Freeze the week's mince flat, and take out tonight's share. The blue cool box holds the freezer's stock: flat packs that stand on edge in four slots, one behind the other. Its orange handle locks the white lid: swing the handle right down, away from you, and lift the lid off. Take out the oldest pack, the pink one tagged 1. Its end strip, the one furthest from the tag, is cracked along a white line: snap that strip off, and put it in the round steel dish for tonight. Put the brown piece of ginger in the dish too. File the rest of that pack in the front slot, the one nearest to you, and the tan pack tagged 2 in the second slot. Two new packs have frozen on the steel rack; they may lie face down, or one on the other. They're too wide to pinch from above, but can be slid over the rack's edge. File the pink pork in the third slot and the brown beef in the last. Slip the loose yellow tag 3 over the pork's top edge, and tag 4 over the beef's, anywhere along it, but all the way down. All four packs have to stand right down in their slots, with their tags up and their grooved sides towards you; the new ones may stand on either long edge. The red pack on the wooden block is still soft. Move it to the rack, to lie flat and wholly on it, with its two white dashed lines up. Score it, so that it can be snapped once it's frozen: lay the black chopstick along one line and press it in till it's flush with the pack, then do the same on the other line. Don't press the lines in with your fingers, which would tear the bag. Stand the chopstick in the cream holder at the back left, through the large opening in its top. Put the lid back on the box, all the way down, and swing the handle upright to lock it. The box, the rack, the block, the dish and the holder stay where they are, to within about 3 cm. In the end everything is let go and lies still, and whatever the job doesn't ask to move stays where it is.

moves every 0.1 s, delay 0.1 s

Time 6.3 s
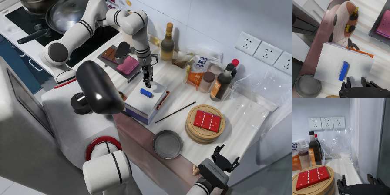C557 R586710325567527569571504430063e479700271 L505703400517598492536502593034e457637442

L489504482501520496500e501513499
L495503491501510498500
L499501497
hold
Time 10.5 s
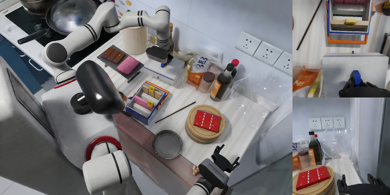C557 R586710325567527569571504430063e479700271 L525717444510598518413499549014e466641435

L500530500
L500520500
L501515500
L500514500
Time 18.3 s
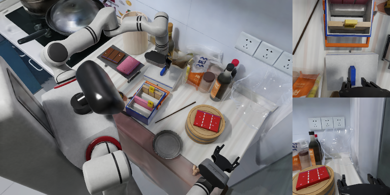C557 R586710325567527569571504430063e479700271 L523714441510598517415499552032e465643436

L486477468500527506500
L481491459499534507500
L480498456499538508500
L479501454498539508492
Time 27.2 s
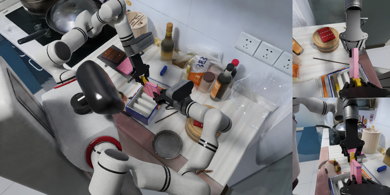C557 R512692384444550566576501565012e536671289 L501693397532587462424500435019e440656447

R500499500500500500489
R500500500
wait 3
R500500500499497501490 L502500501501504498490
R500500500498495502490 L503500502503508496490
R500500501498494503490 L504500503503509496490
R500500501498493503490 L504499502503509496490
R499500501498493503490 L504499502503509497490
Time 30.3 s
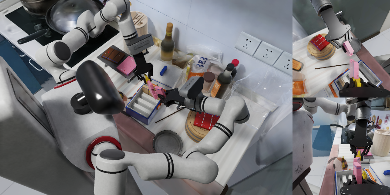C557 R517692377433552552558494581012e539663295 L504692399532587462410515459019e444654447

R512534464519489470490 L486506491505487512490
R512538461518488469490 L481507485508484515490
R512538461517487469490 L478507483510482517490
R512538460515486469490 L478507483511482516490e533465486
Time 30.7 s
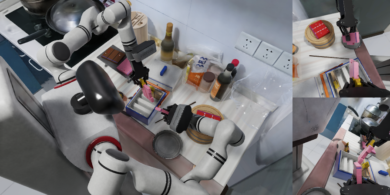C557 R521706362448563557527448581012e533672277 L496696394519595477423500436018e452647444

R511538460513486468490 L478508482512482515490e533465482
R509542468510486470490 L483510486511484512490
R506546475509486472490 L486512488510486510490
R500543492506491481490 L492515494507489507490
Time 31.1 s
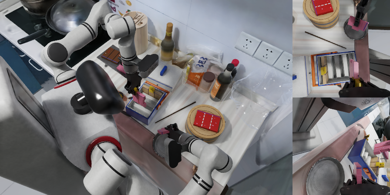C557 R525722350466572560479432570012e522680264 L488700388504600495444498417018e464638437

R496539503502496490490 L498517497505494504490
R496527507502497494490 L501511500503497502490e503495497
R498519503501498497490 L501503499e499490501
R499516500
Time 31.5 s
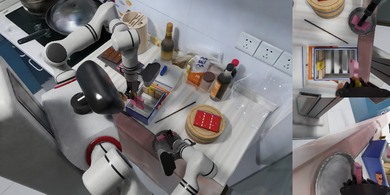C557 R524734352471574561468432567012e515686262 L488705387500600500448500415018e468637433

R500516499
R500510498
R500504498
R500501499499500499514
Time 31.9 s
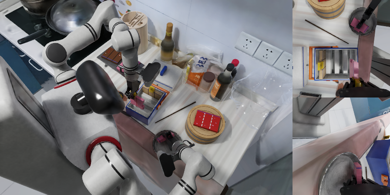C557 R524738352471574561468432567012e513687263 L488705387500600500448500415018e467636434

R500501499499500499511
R500501498500500500509
hold
hold
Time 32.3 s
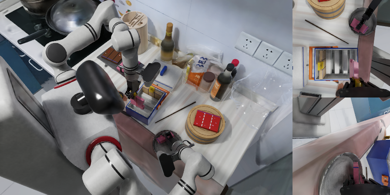C557 R524738352471574561468433567022e513687262 L488705387500600500448500415018e467636434

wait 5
R503494495 L500509499
R505487490 L501517499
R506485486499499499500 L500523499
R507486485498498498500 L500525499
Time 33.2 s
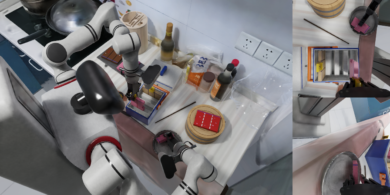C557 R525734348471574560468433567022e515684261 L488710387500600500448500414019e467640434

R514487482495492491528 L499525499
R519488479492487485528 L499524499
R524488476490483482518 L499519499
R527489474488481481500 L499515499
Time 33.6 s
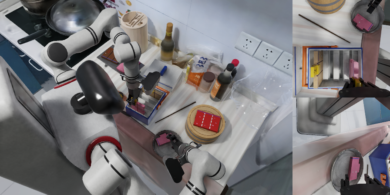C557 R532729340476584549446447566049e523676260 L488720387500600500448500414019e467645434

R528491473487480482500 L500512500
R528492473486479483500 L500512500
R531496472485479485500 L500507499
R532500472485478485500 L500502499
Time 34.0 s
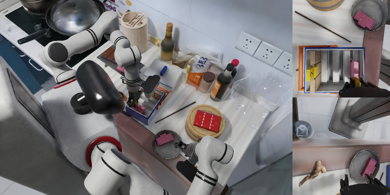C557 R544726329487596525418475552049e533665263 L488724387500600500448500415019e466648434

R531503473485479487500 L500500500499500500514
R529504474486481490500 L500500500500500500513
R523503480489486493500 L500501500500499500510
R517502485491490495500
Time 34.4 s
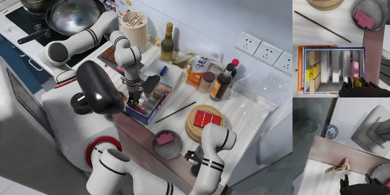C557 R555728319498600504405496530049e538659268 L488724387500600500448500415030e466648434

R509501493495494497500
R503499498
hold
hold
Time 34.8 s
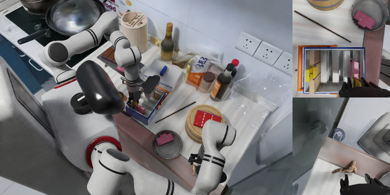C557 R557728317500600500403500525049e539657269 L488724387500600500448500414030e466648434

hold
L500484500
L500467500
L508465505
L514471509
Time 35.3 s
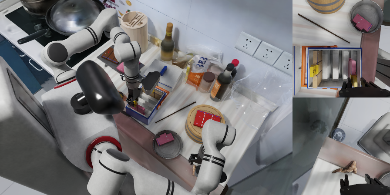C557 R557728317500600500403500525049e539657269 L489714387500600499448499414030e467644434

L528485518
L539497524
L544502529501498500494
L545502528500499500494
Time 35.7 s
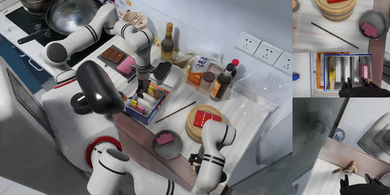C557 R557728317500600500403500525049e539657269 L503711397500600500448500415028e468640433

L537506522
L528511516
L514519507
L504526501
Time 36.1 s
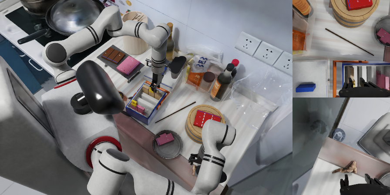C557 R557728317500600500403500525049e539657269 L516716404500600500449500414024e470642430

L499527499e499521499
L499524500e499520498
L500513499
L500504499
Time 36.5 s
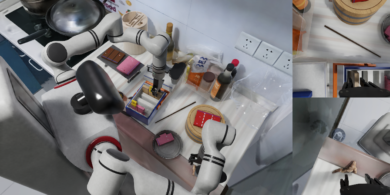C557 R557728317500600500403500525049e539657269 L515725404500600500449500414024e470647430

L501500500500500500476
L500500500500500500476
L500499500500500500487
L500499500500500500489
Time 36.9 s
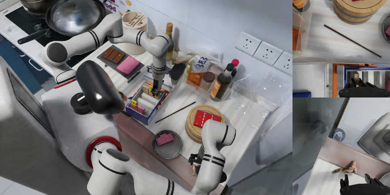C557 R557728317500600500403500525049e539657269 L515725404500600500449500414012e470647430

L500499500500500500489
L500499500500500500489
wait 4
L500487500
L500474500
L501468498
L499470497
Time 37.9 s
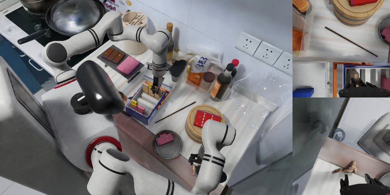C557 R557728317500600500403500525049e539657269 L515717404499600500449499414012e471644430

L493481488
L488492480
L484498474
L483500472
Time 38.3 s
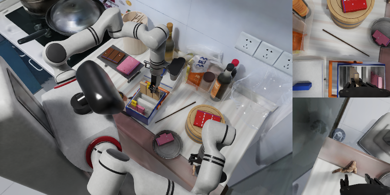C557 R557728317500600500403500525049e539657269 L511711397500600500450500414012e472641429

L484503474
L486506477
L492516487
L497524494
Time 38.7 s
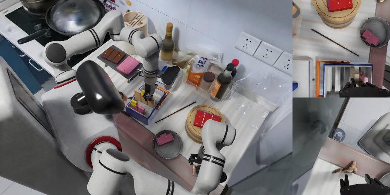C557 R557728317500600500403500525049e539657269 L506714387500600500449500414012e473643427

L499524500
L499521499
L500517500
L499515499
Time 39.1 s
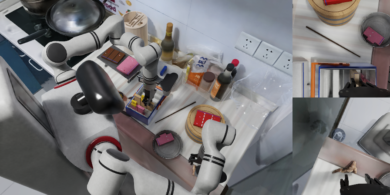C557 R557728317500600500403500525049e539657269 L506723388500600500449500414012e472648427

L500508499
L499503500
L500501500500501500514
L500501500500501500513
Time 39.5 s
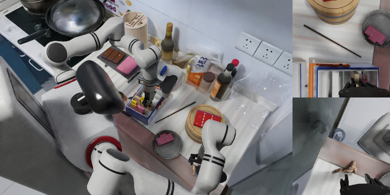C557 R557728317500600500403500525049e539657269 L505724387499600500448500414013e472649427

L500501500500500500511
hold
hold
hold
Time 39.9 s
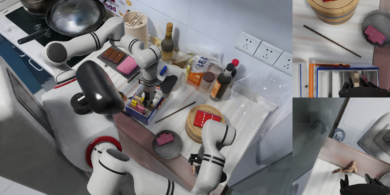C557 R557728317500600500403500525049e539658269 L505725387500600500448500414024e472649427

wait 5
R502502499500514500500 L500489500
R504504498500528500500 L500478500
R503506498500536501500 L502470500
R503507497501540501500 L501470500
R503507497501540500500 L501475500
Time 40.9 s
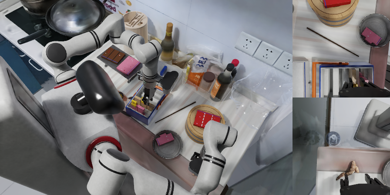C557 R559730316500600500428500569049e538660270 L505715387499600500448499414024e473644427

R504508497500540500500 L500481500
R503509498500539501500 L500490500
R503510497500537501500 L500497500
R502515498500526501500
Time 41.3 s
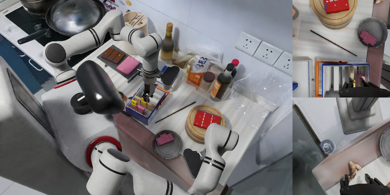C557 R561733314500600500479500598049e537663270 L506710387500600500448500414024e473641426

R500520499500515500500
R499522500500507500500
R498521501
R499513501
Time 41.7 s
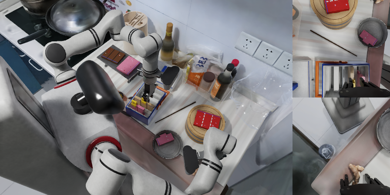C557 R561741314501600499492501600049e535667270 L506710387500600500448500414024e473641426

R499505501
R500501501501500500460
R499501501501500500460
R499501501501500500463
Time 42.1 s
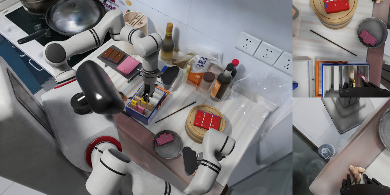C557 R561742314501600500492500600024e534668270 L505710387499600500448500414024e473641426

R500500501500500500477
R500500501500500501477
R500500501500500500477
hold
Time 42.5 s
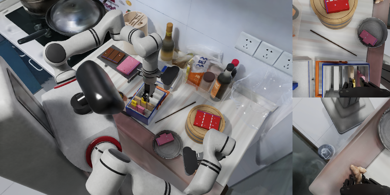C557 R561742314500600500492500600024e534668270 L505710387499600500448500414024e473641426

hold
hold
hold
R500484499 L490498515502490499539
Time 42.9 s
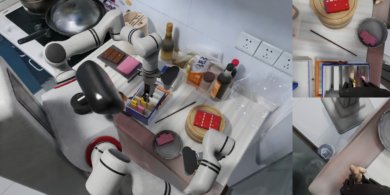C557 R561742314500600500492500600024e535667270 L505710387499600500448500414024e472641428

R500468500 L480497529503479498539
R494465506500497500490 L473497540504473497526
R486470511500495500490 L470496544504470496508
R472483521500491500490 L468496546504469495500
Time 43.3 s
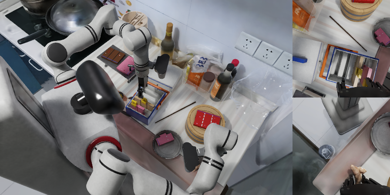C557 R558730317500600500489500599024e537664272 L496708401503600505484506401062e463640437

R462493528500487500490 L468497546504469495500
R454499533500485501490e506498520 L468498545503470495500e452489528
R454500533500485500490e507495524 L468498545502471495500e446487525
R457499534501485500490 L468498545502473494500
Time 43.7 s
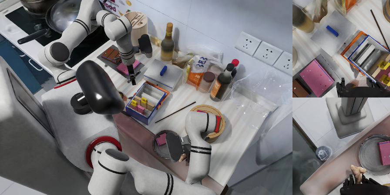C557 R541729328500600499472501596024e539664280 L483707420508599512529510405062e444638448

R458500533501485500490 L468500545502474494500
R469511523500489500490 L467502545501476495500
R481521514500493500490e498505511 L467503546501477495500
R492523507e498504500 L467503546501478495500
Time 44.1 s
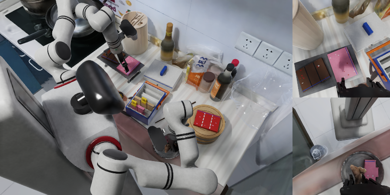C557 R528733338500600500457500590024e539666289 L470707438511598517560507421062e419636452

R499519503 L466504545501478495500
R500517500 L467504543501479495500e445507485
R499515500 L468504541500480495500e453510483
R499508501 L475504531500484496500
